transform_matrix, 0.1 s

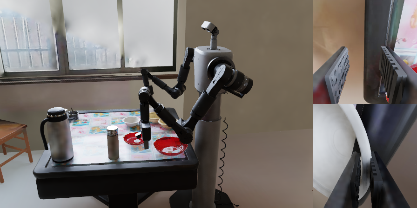R 377 -498 57, -16 44 -89, 29 -84 -46, 9. L 480 434 145, -3 1 -100, 2 -100 -1, 30. Camera 567 1775 878, -10 -93 -34, -99 11 0
right matrix: 0.942 0.294 -0.163 0.377 0.336 -0.835 0.435 -0.498 -0.008 -0.465 -0.885 0.057; gripper: 0.009
left matrix: 1.000 0.016 -0.027 0.480 0.017 -1.000 0.011 0.434 -0.026 -0.011 -1.000 0.145; gripper: 0.030

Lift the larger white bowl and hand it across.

right matrix: 0.947 0.280 -0.156 0.376 0.321 -0.840 0.438 -0.498 -0.009 -0.465 -0.885 0.057; gripper: 0.022
left gripper: 0.029
